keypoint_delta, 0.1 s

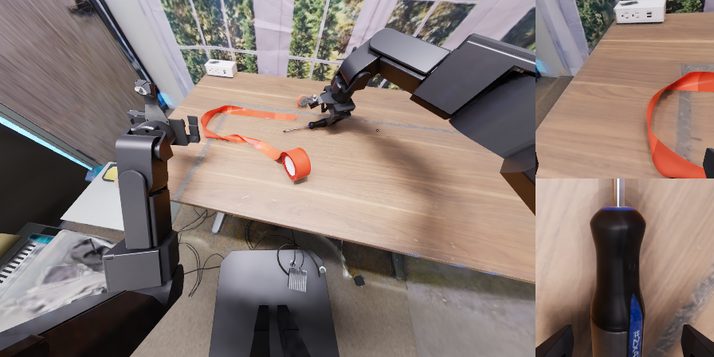R 220 360 471, -5 98 20, -26 -21 94, 62. L -256 278 358, -8 30 95, 99 14 4, 99. Base. Camera 400, 0 86 50, 100 0 0

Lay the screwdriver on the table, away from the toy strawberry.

R505514501498500504502502496 L500500500
